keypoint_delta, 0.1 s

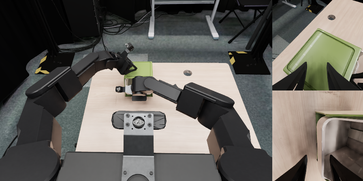R -4 779 631, 1 88 48, 4 -48 88, 42. L -34 697 737, 66 64 40, 51 2 -86, 37. Camera 846, -2 77 64, 100 3 0

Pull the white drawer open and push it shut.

R501507504505502499504496506 L500509498502500494497502502
